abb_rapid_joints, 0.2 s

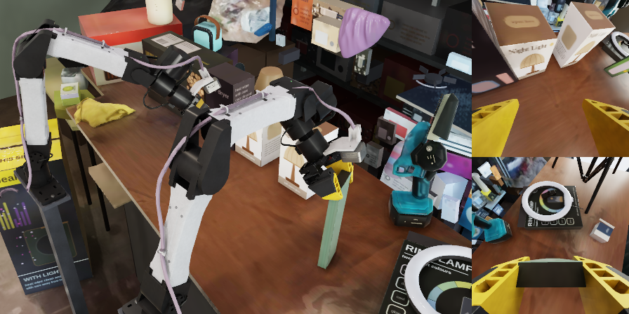R joints 4 113 109 -73 42 67, 425 -389 225, 23 -65 -72, -93 -37 3, 59. L joints -28 99 74 -17 8 -15, 417 60 179, 59 -46 -66, -39 -88 27, 91. Camera -256 -856 884, 52 62 -59, 77 -64 0
T_ROB_R: MoveAbsJ [4.1,112.6,108.8,-72.5,42.3,66.9], vmax, fine, tool0;
T_ROB_R: g_MoveTo 59.3;
T_ROB_L: MoveAbsJ [-28.3,99.0,73.6,-16.9,8.0,-14.8], vmax, fine, tool0;
T_ROB_L: g_MoveTo 91.1;

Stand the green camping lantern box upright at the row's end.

T_ROB_R: MoveAbsJ [5.5,113.2,117.3,-77.6,41.1,64.9], vmax, fine, tool0;
T_ROB_R: g_MoveTo 18.5;
T_ROB_L: g_MoveTo 91.5;
